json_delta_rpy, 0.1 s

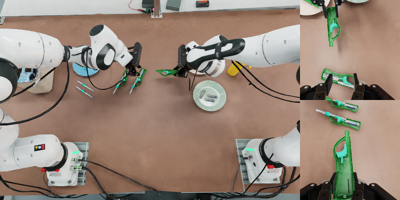R 467 -101 84, 4 52 -85, 100 -8 0, 37. L 450 120 143, -5 -42 -91, -99 15 -1, 46. Camera -40 44 1050, 33 1 -95, -2 -100 -2

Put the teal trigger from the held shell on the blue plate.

{"right": {"grip": 0.01}, "left": {"position": {"x": 2.0, "y": -13.9, "z": 0.9}, "rotation": {"roll": -0.3, "pitch": 0.1, "yaw": 1.1}}}
